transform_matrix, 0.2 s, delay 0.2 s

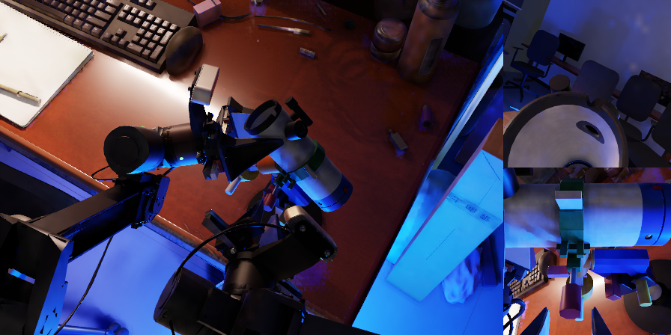R 288 3 226, 93 -17 -34, -37 -63 -68, 29. L 390 -8 269, 4 -97 22, -90 6 42, 56. Camera 2 -4 879, 48 4 -88, 2 -100 -3
right matrix: 0.097 -0.365 0.926 0.288 -0.756 -0.632 -0.170 0.003 0.647 -0.684 -0.337 0.226; gripper: 0.029
left matrix: 0.426 -0.904 0.040 0.390 0.218 0.059 -0.974 -0.008 0.878 0.424 0.222 0.269; gripper: 0.056

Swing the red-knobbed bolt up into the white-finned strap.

right matrix: 0.066 -0.357 0.932 0.302 -0.751 -0.633 -0.189 -0.003 0.657 -0.687 -0.309 0.228; gripper: 0.030
left matrix: 0.426 -0.904 0.041 0.390 0.218 0.058 -0.974 -0.008 0.878 0.424 0.222 0.269; gripper: 0.015
